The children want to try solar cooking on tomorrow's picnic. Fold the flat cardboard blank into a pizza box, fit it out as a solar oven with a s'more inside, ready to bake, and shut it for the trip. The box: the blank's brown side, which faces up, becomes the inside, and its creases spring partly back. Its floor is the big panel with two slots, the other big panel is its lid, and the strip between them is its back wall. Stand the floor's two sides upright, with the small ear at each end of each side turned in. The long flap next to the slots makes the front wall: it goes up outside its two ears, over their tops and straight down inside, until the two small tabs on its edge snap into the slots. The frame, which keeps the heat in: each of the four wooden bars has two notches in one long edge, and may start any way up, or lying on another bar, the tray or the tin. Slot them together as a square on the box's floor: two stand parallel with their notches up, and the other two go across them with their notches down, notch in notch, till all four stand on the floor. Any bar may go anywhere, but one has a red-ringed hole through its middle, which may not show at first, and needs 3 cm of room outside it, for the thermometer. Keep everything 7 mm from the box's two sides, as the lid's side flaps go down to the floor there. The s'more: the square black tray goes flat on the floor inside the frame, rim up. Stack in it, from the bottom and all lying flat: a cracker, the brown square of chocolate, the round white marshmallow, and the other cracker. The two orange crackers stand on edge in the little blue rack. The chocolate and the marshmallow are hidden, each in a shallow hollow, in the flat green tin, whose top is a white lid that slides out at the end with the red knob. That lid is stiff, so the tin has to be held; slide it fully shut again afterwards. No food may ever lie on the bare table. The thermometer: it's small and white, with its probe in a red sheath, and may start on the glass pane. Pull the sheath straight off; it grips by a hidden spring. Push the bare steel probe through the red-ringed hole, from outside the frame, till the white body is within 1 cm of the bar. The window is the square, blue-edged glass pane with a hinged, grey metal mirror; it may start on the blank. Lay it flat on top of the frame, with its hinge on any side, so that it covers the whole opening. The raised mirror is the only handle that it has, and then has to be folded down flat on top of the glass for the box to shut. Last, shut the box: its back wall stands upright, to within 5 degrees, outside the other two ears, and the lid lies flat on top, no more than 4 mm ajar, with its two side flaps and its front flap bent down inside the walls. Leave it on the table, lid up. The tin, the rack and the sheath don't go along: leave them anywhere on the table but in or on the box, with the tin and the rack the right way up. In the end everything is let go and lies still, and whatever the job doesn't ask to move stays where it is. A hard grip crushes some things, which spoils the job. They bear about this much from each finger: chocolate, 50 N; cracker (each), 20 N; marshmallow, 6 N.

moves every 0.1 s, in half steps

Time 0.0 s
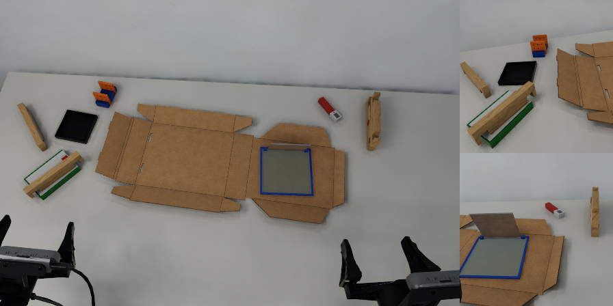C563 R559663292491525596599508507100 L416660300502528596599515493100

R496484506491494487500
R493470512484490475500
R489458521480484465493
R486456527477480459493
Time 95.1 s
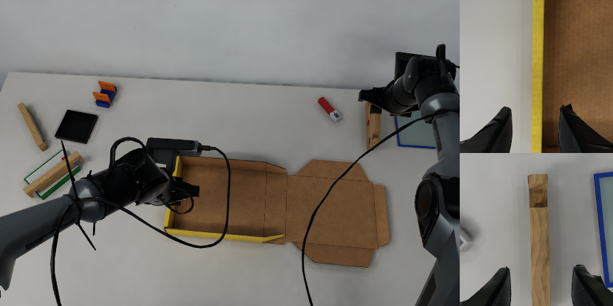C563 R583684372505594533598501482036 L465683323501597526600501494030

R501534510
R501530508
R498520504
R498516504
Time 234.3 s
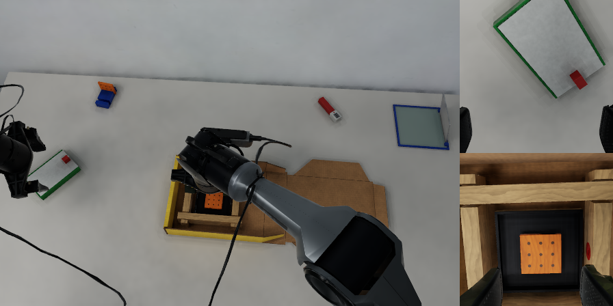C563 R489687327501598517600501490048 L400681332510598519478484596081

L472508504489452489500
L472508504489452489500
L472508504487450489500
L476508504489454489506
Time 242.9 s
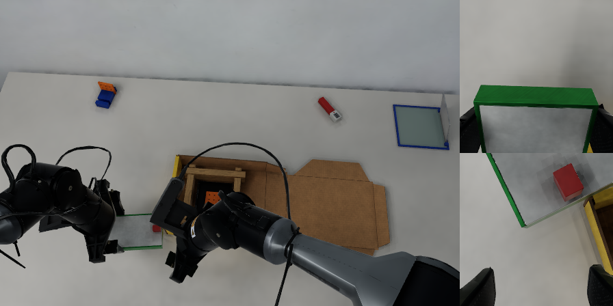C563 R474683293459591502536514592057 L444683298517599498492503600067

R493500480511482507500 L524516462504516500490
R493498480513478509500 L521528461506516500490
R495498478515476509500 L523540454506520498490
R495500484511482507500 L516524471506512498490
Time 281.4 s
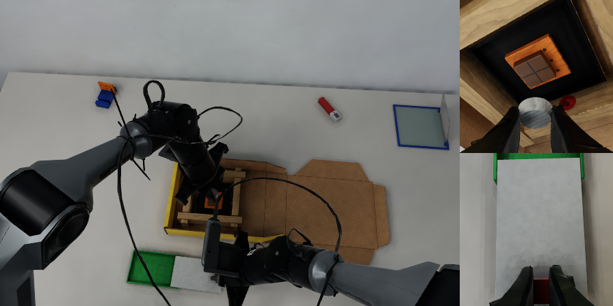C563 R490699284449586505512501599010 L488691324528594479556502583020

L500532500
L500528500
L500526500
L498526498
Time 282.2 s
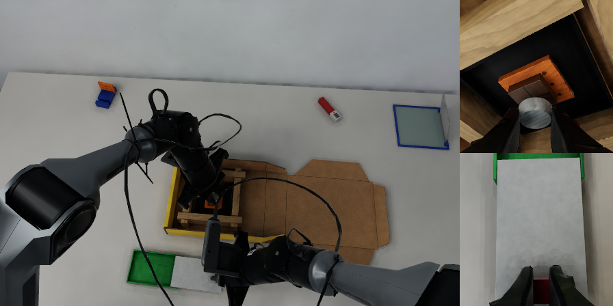C563 R490699284449586505512501599010 L488698324528594479556501583020

L498512498
L498508498
L498508498
L498508498
L498508498
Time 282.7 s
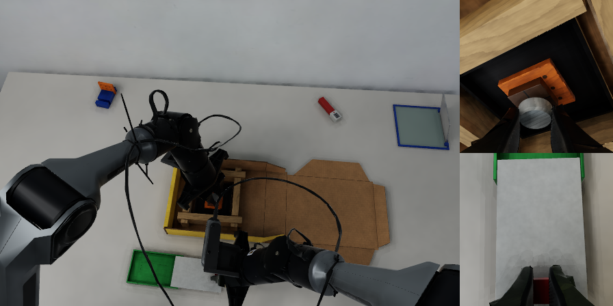C563 R490699284449586505512501599010 L488699324528594480556501583020

L498506498
hold
hold
hold
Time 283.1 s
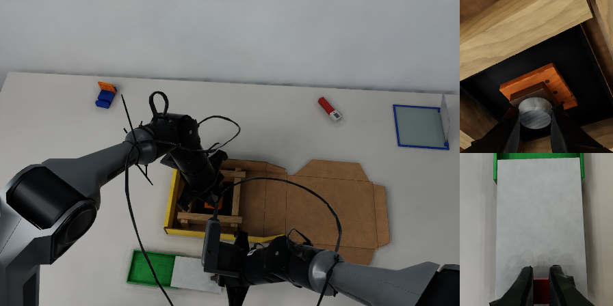C563 R490699284449586505512501599010 L488699324528594480556501583020

hold
L500500500500500500512
L500500500500500500512
L500500500500500500507
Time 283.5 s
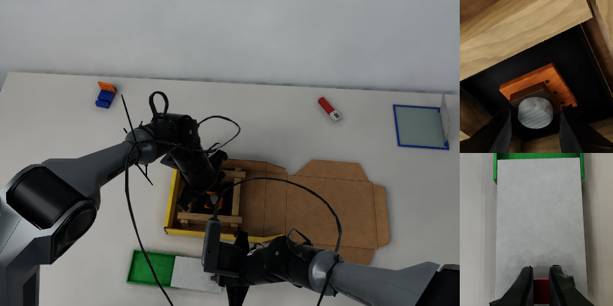C563 R490699284449586505512501599010 L488699324528594480556501583031

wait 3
L486474501
L474450502
L443430494500496502505
L415420484500492506505
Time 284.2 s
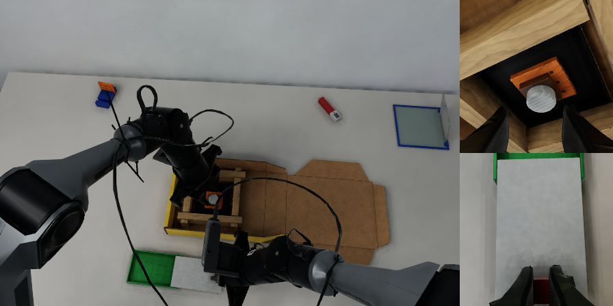C563 R490699284449586505512501599010 L483693324529594481554500584035

L413436460501486510516
L426456443501480512514
L440470434501474514507
L446480435503472512514
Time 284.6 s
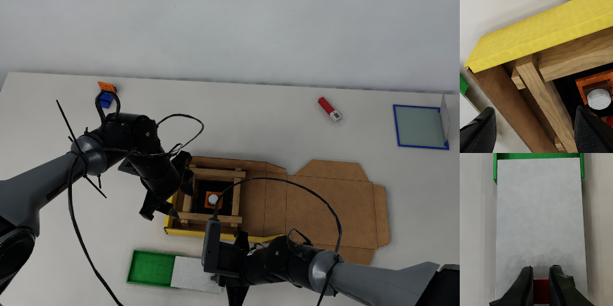C563 R490699284449586505512501599010 L471685314525595483544504590053

L448484435505472512513
L450486437507472512506
L448492437507474510514
L446498437507474510514
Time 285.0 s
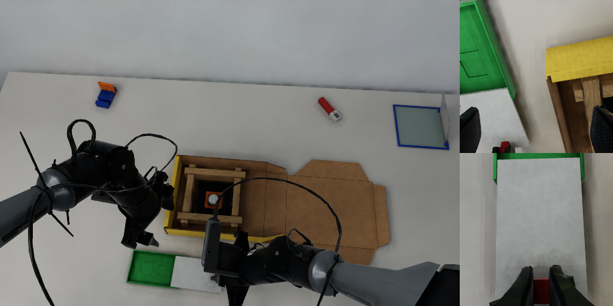C563 R490699284449586505512501599010 L462683303521597489530505595072

L450500443507476508506
L465500460504482506500
L472500470506486504513
L474502474506488504513
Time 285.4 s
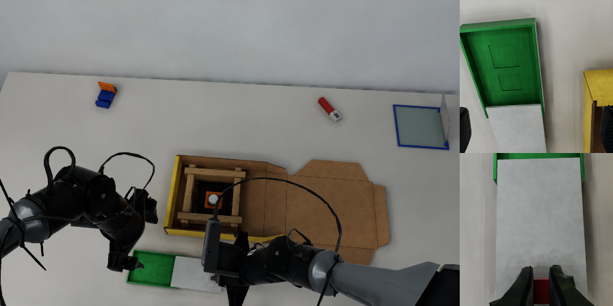C563 R490699284449586505512501599010 L456684295519598493519504598085

L474504474504488504507
L476504477504490504500
L481502481504492504500
L485502485504494502500
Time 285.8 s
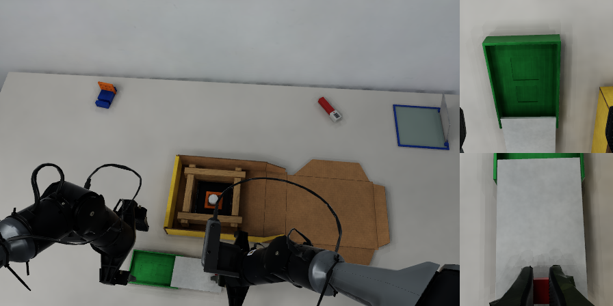C563 R490699284449586505512501599010 L452685290518598495514503599088

L487500489504494502500
L489500489504494502500
L487500489504494502500
L487500489502496502500
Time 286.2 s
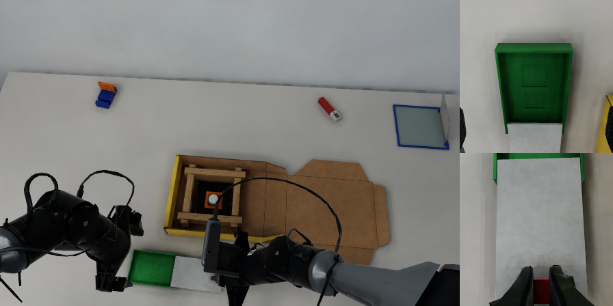C563 R490699284449586505512501599010 L450685288518598496511502599088

L492500495
L496498498
hold
hold
hold
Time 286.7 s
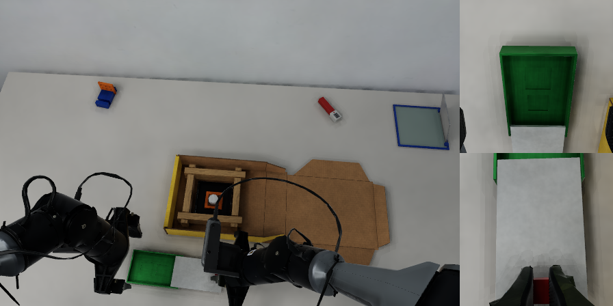C563 R490699284449586505512501599010 L450686288518598496510502599088

hold
hold
hold
hold
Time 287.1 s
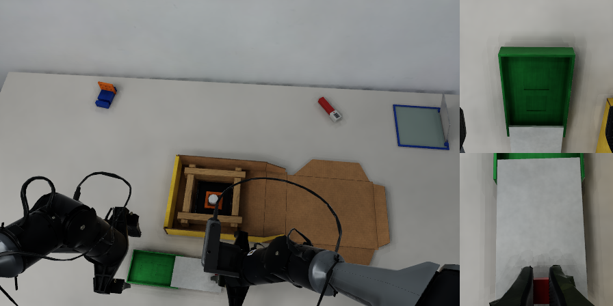C563 R490699284449586505512501599010 L450685288517598497510501600088

hold
L502530500502500502500
L504554500
L506566504
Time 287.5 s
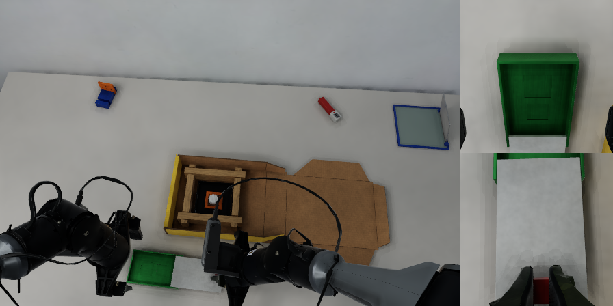C563 R490699284449586505512501599010 L450688287517599498510500599088

L506552506
L506542504
L506538502
L506536500
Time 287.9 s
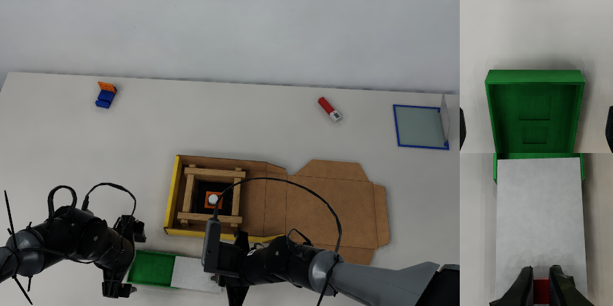C563 R490699284449586505512501599010 L450697288516599499510499600088

L506532500
L504522500
L504520500
L504520500
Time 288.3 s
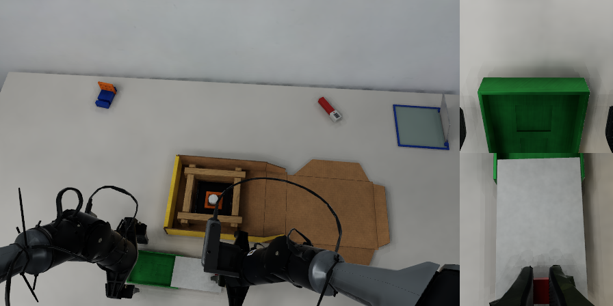C563 R490699284449586505512501599010 L450700288516599499510499600088

L502522500
L502522500
L502520498
L502514498
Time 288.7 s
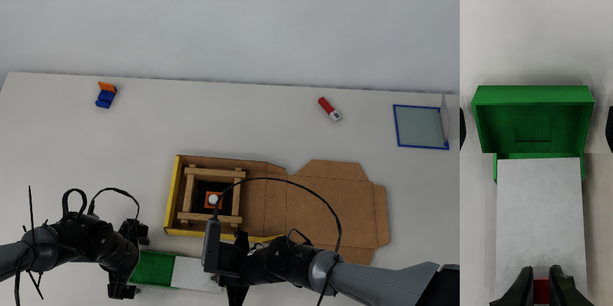C563 R490699284449586505512501599010 L451702288516599499510499600088

L502510498
L500508498498500500468
L500506498498500500468
L500506498498500500482
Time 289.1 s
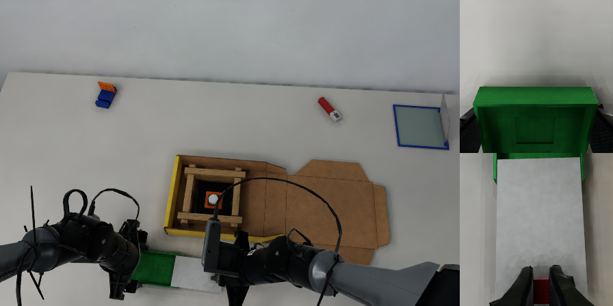C563 R490699285449586505512501599010 L451703288517599499510499600066

L500506500500500500491
L500506500500500500491
L500504500500500500491
L500504500
L500506500
L500504500
L500504500
L500504500
L500504500
L500506500
L500504500
R484500501 L500504500
R470500504 L500504500
R458500505 L500506500
R448500505 L500504500
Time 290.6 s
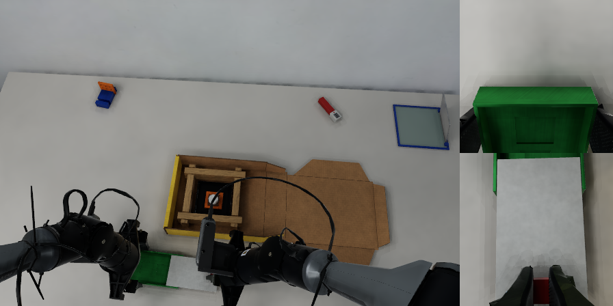C563 R487699285449586505513501599010 L451703288517599499510499600066

R446500506 L500504500
R444500506 L500504500
R448500503 L500504500
R454500503 L500504500
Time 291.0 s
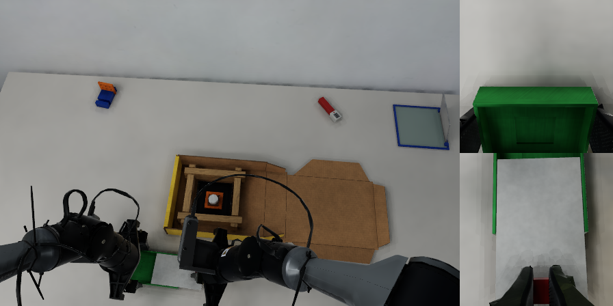C563 R480699286449586505513501599010 L451703288517599499510499600066

R462502502 L500504500
R472502500 L500504500
R476502500 L500504500
R474502500 L500504500
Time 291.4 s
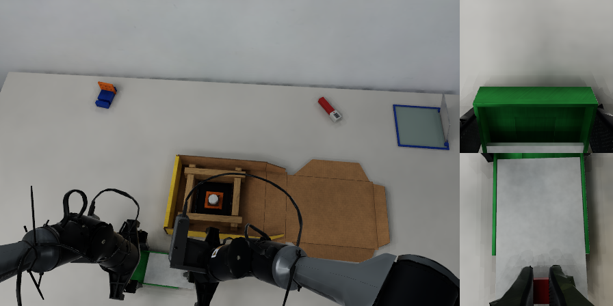C563 R477699286449586505513501599010 L451703288517599499510499600066

R472502500
R472502500 L500504500
R472502500
R478504499
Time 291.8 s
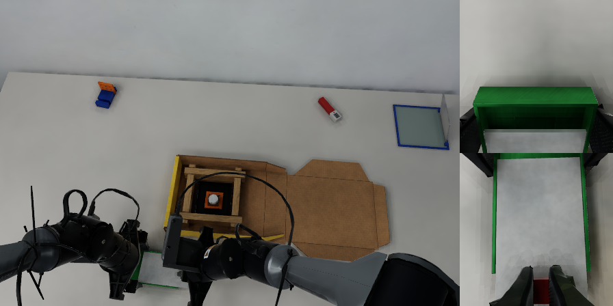C563 R473699287450586505513501599010 L451703288517599499510499599066

R484504499 L500504500
R488504499
R490504499
R490504499
R490504499
R490504499
R490504499
R490504499
R484504499
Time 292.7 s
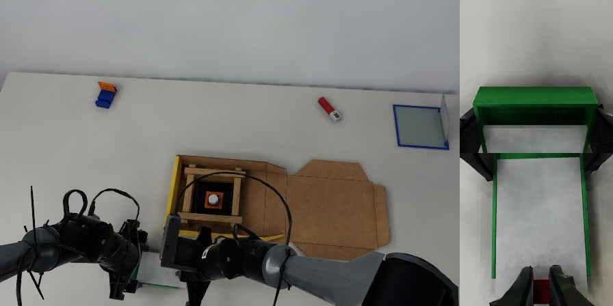C563 R473699287450586506513501599010 L451703288517599499510499599066

R480504499
R476504500
R474502500
R474504500
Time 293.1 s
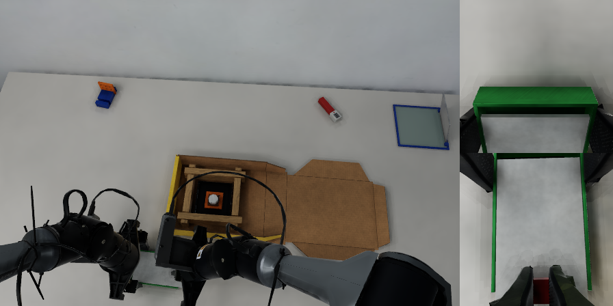C563 R470699287449586506513501599010 L451703288517599499510499599066

R474504500500498500491
R476504500
R476504500
R478504499
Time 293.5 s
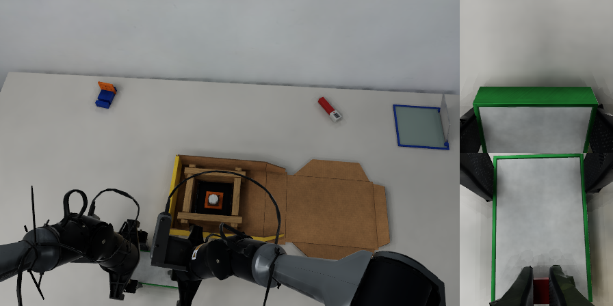C563 R469699287450586506513501599010 L451703288517599499510499599066

R480504499
R500500500
R500500500500500500491
R498500500
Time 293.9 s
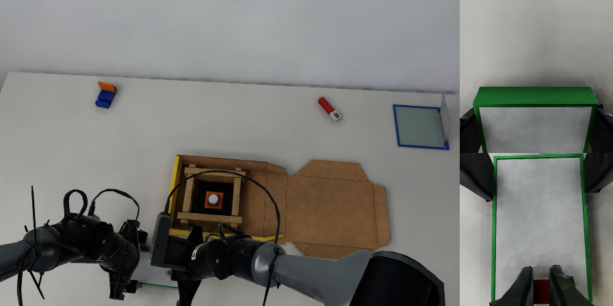C563 R469699287450586505512501599010 L451703288517599499510499600066

hold
hold
R498500500500500500521 L502504500498498500519
R498500500500500500521 L502504500498500500519
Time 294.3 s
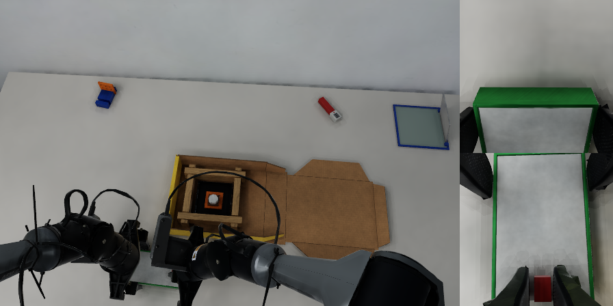C563 R470700287451587505513501599021 L451704288517599499510500600078

R518466497500500500515 L502474498498500500512
R530424498 L502442500
R550402495 L485416485
R560390498 L468402470
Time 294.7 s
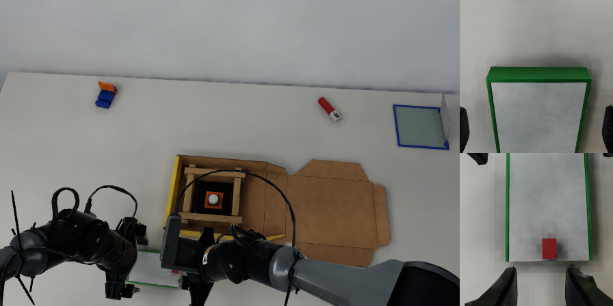C563 R477693285453588504512502599030 L450696286518598499510499599084

R540420503502500506500 L468418496506514500500
R516450505502500506500 L478438534514526499500
R498468506502500506500 L496454566520534499500
R494474506502500506500 L510460584522536497500
